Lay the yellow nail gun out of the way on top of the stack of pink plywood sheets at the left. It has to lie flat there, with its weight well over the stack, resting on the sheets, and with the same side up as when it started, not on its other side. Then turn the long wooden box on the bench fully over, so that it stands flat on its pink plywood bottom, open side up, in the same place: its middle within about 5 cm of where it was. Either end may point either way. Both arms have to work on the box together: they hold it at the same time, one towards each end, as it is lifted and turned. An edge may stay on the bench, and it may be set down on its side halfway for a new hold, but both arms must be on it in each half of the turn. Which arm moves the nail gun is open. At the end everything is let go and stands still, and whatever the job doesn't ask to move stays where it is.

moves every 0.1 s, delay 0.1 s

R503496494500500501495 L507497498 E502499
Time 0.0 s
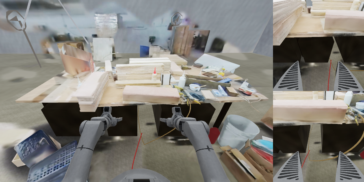C530 R562658413500563578600502499119e552602263 L454658414504564577600498496119e440602265 E500530

R507492488500499503495 L513495497
R513487479500499505483 L523492494500500501500
R516484473500499506487 L528490492500500502500
R514486473500499505495 L529490492
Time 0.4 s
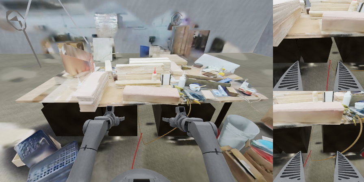C530 R566652407495562578600508501099e555603259 L462654412503564577600499496119e443602265 E500530

R514487473500498505486 L527491492500500501495
R515485471500498506485 L529490492500500502495
R517483470500499506493 L532489492
R510490480500499504500 L520493494
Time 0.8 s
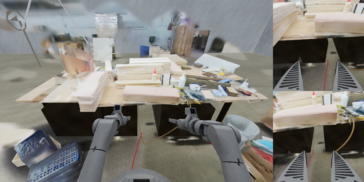C530 R572645396488561579599516503084e561604252 L475649409503564577600501496114e450602264 E500530

R509490480500499504485 L519493494500500501500e504500500
R512485475501498506484 L524491493e506499501
R516482470501498506493 L531488492500501502500
R510491479500499504500 L520492495
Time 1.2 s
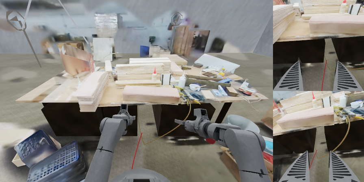C530 R577639388482558579597523505067e565605247 L484646407502564577600503495114e454602264 E500530

R509490480499499504485 L520492495500500501493
R512485476500498506485 L524490494500500502493
R516482471500498506493e521498483 L533488492e512498503
R509490480500499503500 L519492495e503499503
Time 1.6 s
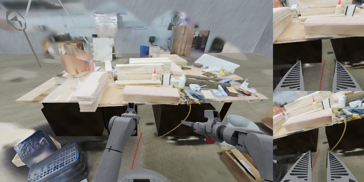C530 R581632380476556579595531507051e570604243 L494642404501564577600505495106e459601265 E500530

R510490480500499503485 L519492496501500501500
R512485475500499506485 L524489495
R516483471500498506493 L532488493500501501500
R508490481500498504500e517496486 L520493495e505497506
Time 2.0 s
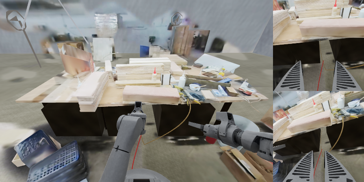C530 R587626371471554579593537509035e575603238 L503638402501563578600506495106e463600266 E500530

R509490481500499504485e518495485 L520493495500500501494e503497508
R515486475500499505485 L524490494501500502494
R517484471500499505493 L531488494501500502500
R509490480500499503500 L521491497
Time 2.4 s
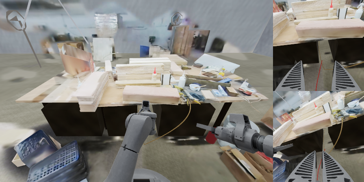C530 R592620362466551579590543510019e582601232 L513635399499563578600508494100e466599268 E500530

R507492483500498503489 L517492497e504496509
R507489483500498504489e519491484 L517492497e502496510
R510491483499499504500e520489483 L517492498500501501500
R511494486 L514493498
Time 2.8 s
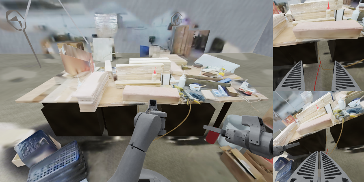C530 R594616356462549578587548513005e587599228 L520632398499563578599509495100e470597270 E500530

R509495489500500501500 L513495497
R503496491e511492485 L510497498500500501500
R503496493500500502495e513490484 L508498498
R507499493499500501495 L506497499
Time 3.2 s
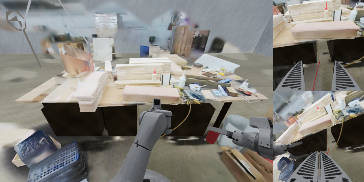C530 R596614352460548578586550513000e591596223 L524630397499563578599509494100e472596271 E500530

R506499494 L504497500e499499504
R503497495500500501500 L504497500e499499505
R502496496e512489485 L504497500
R502497495e515486482 L505498499
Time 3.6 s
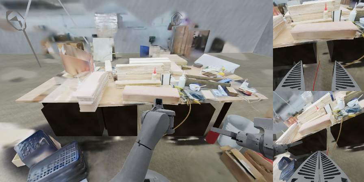C530 R596612351459547578585552513000e594594220 L525629397498563578599510494100e473596272 E500530

R506501494500500500500 L506498499
R504500497 L504499500
R503499499
R502499500
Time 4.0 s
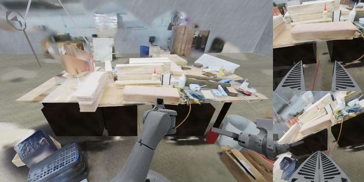C530 R598612350459547578585552513000e597591216 L527629396498563578599510494100e474595273 E500530

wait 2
B504497499
B507493500
B510490500
B513487501
B515485501
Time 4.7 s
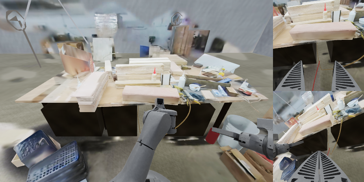C530 R599612351459547578585551513000e598591217 L528629398498563578599510494100e475595274 E500530

B516485501
B516484501
B516484501
B516484501
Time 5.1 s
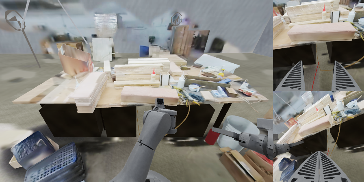C531 R595614347460547579585551513000e594592214 L525630394499563578599510494100e471597270 E500530

B516484501
B516484501
B516484501
B516484501
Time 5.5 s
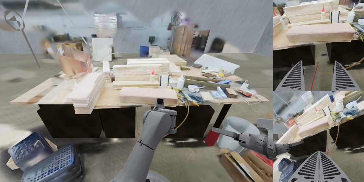C531 R596613349459547578585552514000e595592215 L524630395498563578599510495100e472596271 E500530

B516485502
B516485502
B516485502
B516484501
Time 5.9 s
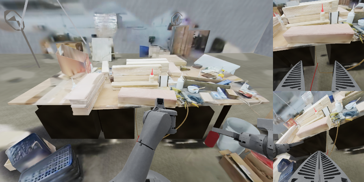C530 R599612350459547578585552513000e598590216 L528628397498563578599510494100e475594272 E500530

B516484501
B516484501
B516484501
B516484501
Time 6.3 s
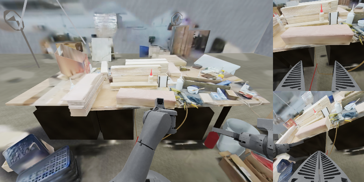C531 R603613348460547579585552513000e602592214 L532630395499563578599510494100e479596271 E500530

B516485501
B516485501
B516485502
B515484502
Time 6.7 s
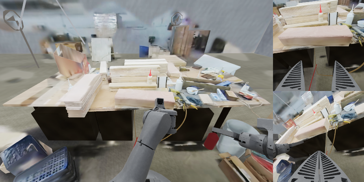C530 R600614350460547579585552513000e599593216 L530631397499563578599510494100e476597273 E500530

B515484501
B515484501
B516484501
B516484501
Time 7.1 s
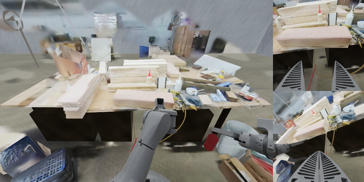C532 R597614346459547579585552513000e595592212 L526630392499563578599510494100e472596268 E500530

B516484501
B516484501
B516485502
B516485502
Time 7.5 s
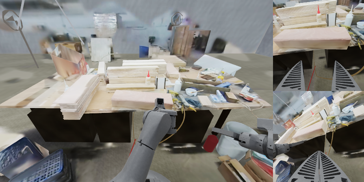C531 R602615352459547578585552514000e602594218 L531632398498563578599510495100e478598273 E500530

B516485501
B516484501
B516484501
B516484501
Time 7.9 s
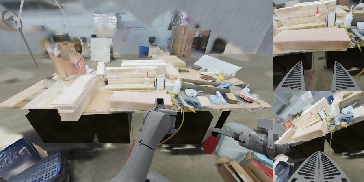C530 R601617353458547578584552514000e602596219 L529634399497563578599510496100e478600274 E500530

B516484501
B516484502
B516485502
B516485501
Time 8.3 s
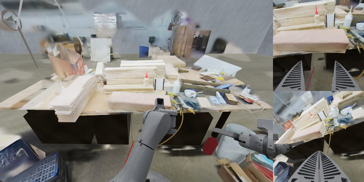C530 R597617348459547578585552514000e597595214 L525634394498563578599510495100e473600269 E500530

B516485501
B516484501
B516484501
B516484501
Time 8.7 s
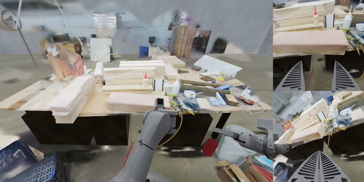C530 R601614349460547579585552513000e599592215 L530630395499563578599510494100e476596271 E500530

B515484502
B515484502
B515484502
B516484501
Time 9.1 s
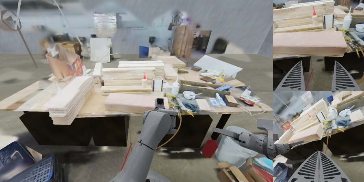C531 R596613352459547578585552513000e595592218 L525630398498563578599510494100e472596274 E500530

B516485501
B516485501
B516485501
B516484501
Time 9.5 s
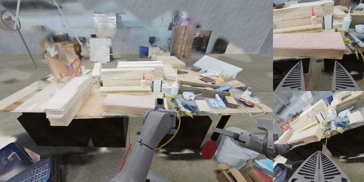C531 R600615356459547578585552514000e600593222 L529632402498563578599510495100e477598278 E500530

B516484501
B516484501
B516484502
B516484502
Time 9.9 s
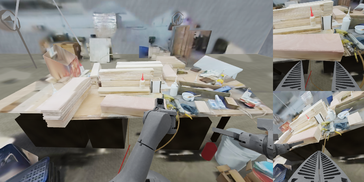C531 R598615350459547579585552513000e597593216 L527632397499563578599510494100e474598273 E500530

B516484501
B516484501
B516485501
B516485501
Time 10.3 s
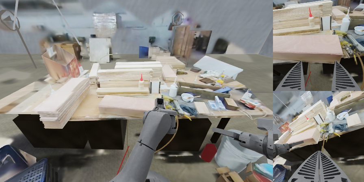C530 R598613347460547579585552512000e595591213 L527630395499563578599510493100e472596271 E500530

B516485501
B516484502
B516484502
B515484501
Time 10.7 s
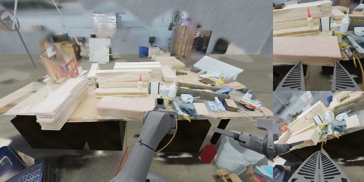C531 R599611348459547579585552513000e597589214 L528627394499563578599510494100e475594270 E500530

B515484501
B515484501
B516484501
B516484501
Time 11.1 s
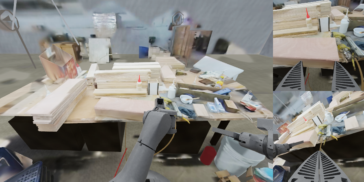C532 R601615347460547579585552512000e597593213 L530632394500563578599510493100e475598271 E500530

B516485502
B516485501
B516485501
B516484501
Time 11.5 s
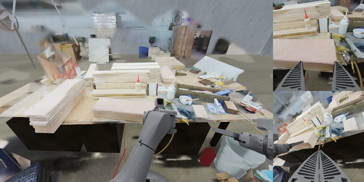C531 R598610349459547578585552514000e598589216 L527627395498563578599510495100e475593271 E500530

B516484502
B516484502
B516484501
B516484501
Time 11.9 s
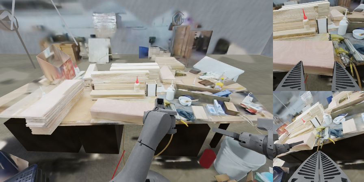C530 R600613349460547579585552513000e598592215 L529630396499563578599510494100e475596272 E500530

B516484501
B516484501
B516485501
B516485501
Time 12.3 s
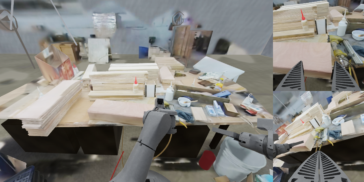C531 R600613352458547578584552514000e601592219 L529630398497563578599510496100e477596273 E500530

B516485502
B515484502
B515484501
B515484501
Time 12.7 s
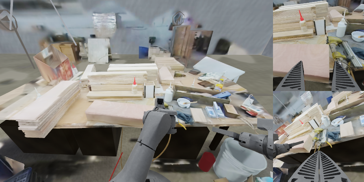C530 R597615350460547579585552513000e595594216 L526632397499563578599510494100e473598273 E500530

B516484501
B516484501
B516484501
B516484502
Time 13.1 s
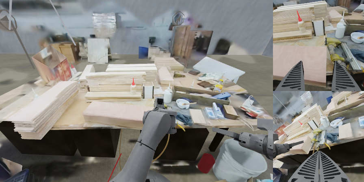C530 R595615353459547578585552513000e594593219 L524631399498563578599510494100e471598275 E500530

B516484502
B516485502
B516485501
B516485501
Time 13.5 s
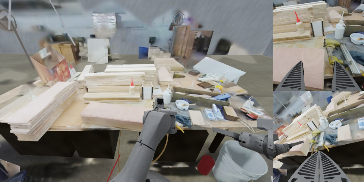C529 R598607352459547578585552514000e598586218 L527624398498563578599510495100e475590274 E500530

B516484501
B516484501
B516484501
B516484501
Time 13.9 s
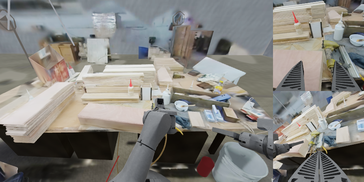C530 R599612351460547579585552513000e598591217 L529629398499563578599510494100e475595274 E500530

B516484501
B516484502
B516484502
B516484501
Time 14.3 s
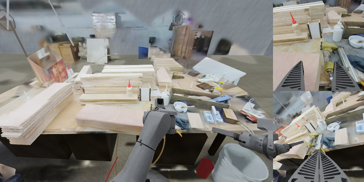C531 R599615352459547578585552514000e599593218 L528631398498563578599510495100e476598273 E500530

B515485501
B515485501
B515485501
B516484502
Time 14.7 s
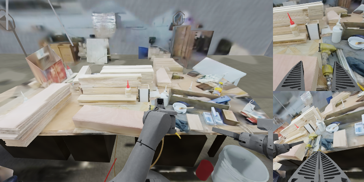C530 R596613351459547578585552514000e596592217 L525630397498563578599510495100e473596273 E500530

B516484501
B516484501
B516484501
B516484502
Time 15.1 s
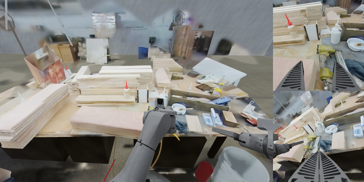C531 R602613349459547579585552513000e601591216 L531630396499563578599510494100e478596272 E500530

B516484502
B516484502
B516484501
B516485501
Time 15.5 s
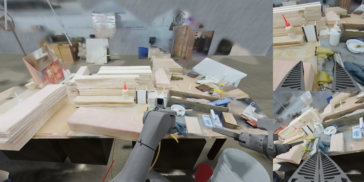C531 R601616350460547579585552512000e598594216 L531633397499563578599510493100e476599274 E500530

B516485501
B512488501
B509491501
B505495500
